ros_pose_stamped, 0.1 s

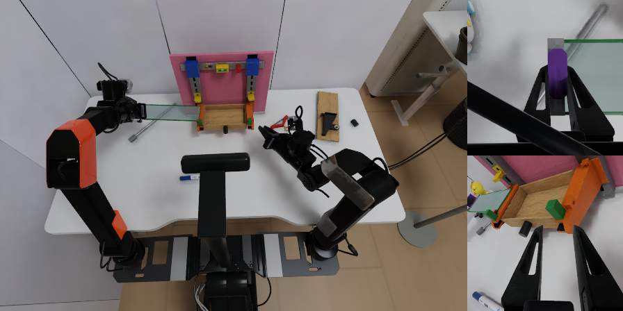R 337 -148 130, 84 52 -17, 34 -75 -57, 27. L 462 298 116, 71 -7 -70, -9 -100 0, 15. Camera -147 -32 806, 49 -1 -87, -5 -100 -1
right_pose: {position: {x: 0.3367, y: -0.1480, z: 0.1301}, orientation: {x: -0.764, y: 0.024, z: -0.537, w: 0.355}}
right_gripper: {position: 0.0267}
left_pose: {position: {x: 0.4620, y: 0.2980, z: 0.1158}, orientation: {x: 0.921, y: -0.042, z: 0.387, w: 0.018}}
left_gripper: {position: 0.0151}

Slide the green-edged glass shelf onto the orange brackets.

right_pose: {position: {x: 0.3367, y: -0.1480, z: 0.1302}, orientation: {x: -0.764, y: 0.024, z: -0.537, w: 0.356}}
right_gripper: {position: 0.0275}
left_pose: {position: {x: 0.4538, y: 0.2938, z: 0.1174}, orientation: {x: 0.921, y: -0.030, z: 0.387, w: 0.013}}
left_gripper: {position: 0.0000}
